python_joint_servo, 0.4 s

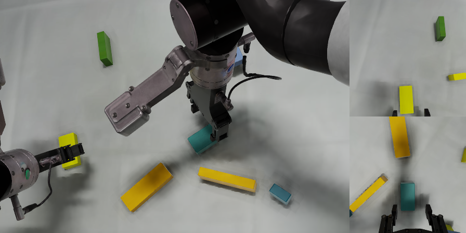R joints 88 28 -115 -86 25 12 57, 377 -57 60, -15 22 -96, 81 59 0, 51. L joints -76 52 115 -130 -130 -21 77, 309 185 64, 38 13 -91, 32 -95 0, 51. Camera 154 -199 710, 32 27 -91, 10 -96 -25
right.servo_j([1.530, 0.497, -2.002, -1.505, 0.428, 0.215, 1.000])
right.gripper.move(0.051)
left.servo_j([-1.329, 0.903, 1.999, -2.278, -2.271, -0.369, 1.342])
left.gripper.move(0.051)

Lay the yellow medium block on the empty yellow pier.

right.servo_j([1.530, 0.497, -2.002, -1.506, 0.428, 0.215, 1.000])
left.servo_j([-1.323, 0.915, 2.013, -2.222, -2.273, -0.335, 1.281])
